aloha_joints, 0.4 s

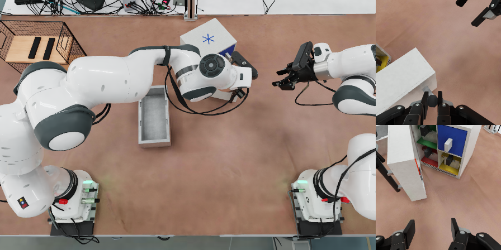R joints -100 63 95 -157 -65 151 -13, 428 -355 207, 28 55 -79, 89 -46 0, 58. L joints -56 32 -8 -97 19 156 -23, 380 -175 209, 28 -40 -87, -80 -60 2, 18. Camera -90 27 1044, 34 0 -94, 0 -100 0
[-0.977, 0.552, -0.139, -1.693, 0.329, 2.720, -0.410, 0.20, -1.737, 1.096, 1.655, -2.745, -1.136, 2.631, -0.231, 0.65]

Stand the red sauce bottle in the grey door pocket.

[-0.968, 0.720, -0.118, -1.435, 0.329, 2.678, -0.377, 0.00, -1.737, 1.096, 1.655, -2.745, -1.136, 2.631, -0.231, 0.65]
